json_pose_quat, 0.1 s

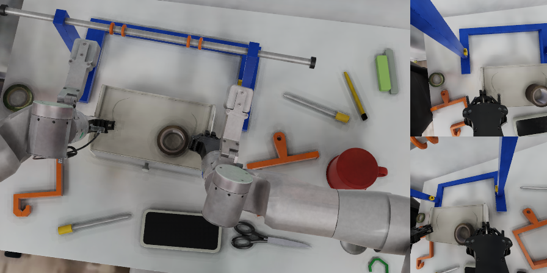R 396 40 87, 57 17 -80, -5 -97 -24, 5. L 398 274 87, 34 0 -94, -4 -100 -1, 3. Camera 129 14 1100, 25 3 -97, 13 -99 0
{"right": {"position": [0.396, 0.040, 0.087], "rotation": [0.108, -0.947, 0.058, -0.296], "gripper": 0.005}, "left": {"position": [0.398, 0.274, 0.087], "rotation": [0.002, -0.984, 0.023, -0.174], "gripper": 0.003}}

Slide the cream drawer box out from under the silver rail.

{"right": {"position": [0.385, 0.039, 0.091], "rotation": [0.110, -0.946, 0.057, -0.301], "gripper": 0.000}, "left": {"position": [0.386, 0.271, 0.089], "rotation": [-0.003, -0.984, 0.023, -0.176], "gripper": 0.000}}
